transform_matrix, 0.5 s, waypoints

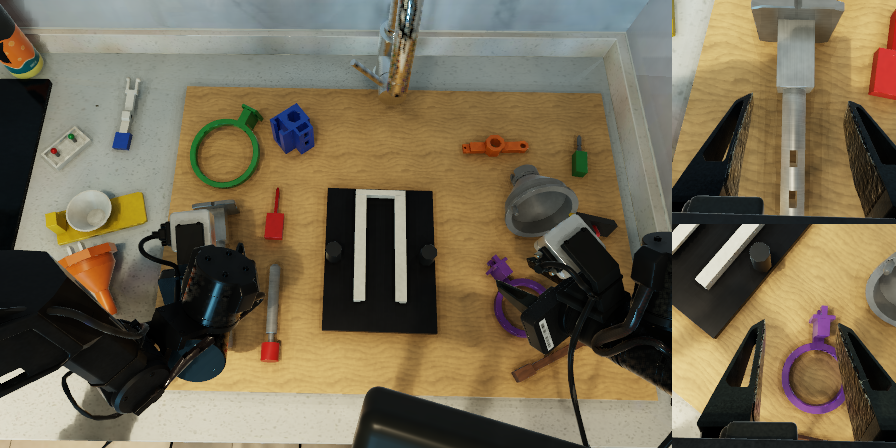R 396 -96 133, 44 55 -71, 78 -63 0, 39. L 351 264 56, 71 29 -64, 38 -92 0, 51. Camera 194 62 706, 34 10 -93, 27 -96 0
right matrix: 0.443 0.779 0.445 0.396 0.549 -0.628 0.552 -0.096 0.709 0.000 -0.706 0.133; gripper: 0.039
left matrix: 0.590 0.383 0.711 0.351 0.247 -0.924 0.293 0.264 0.769 0.003 -0.639 0.056; gripper: 0.051

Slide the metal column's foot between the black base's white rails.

right matrix: 0.367 0.855 0.367 0.414 0.608 -0.519 0.601 -0.019 0.704 0.003 -0.710 0.065; gripper: 0.038
left matrix: 0.588 0.384 0.712 0.353 0.247 -0.923 0.294 0.264 0.770 0.003 -0.638 0.057; gripper: 0.050
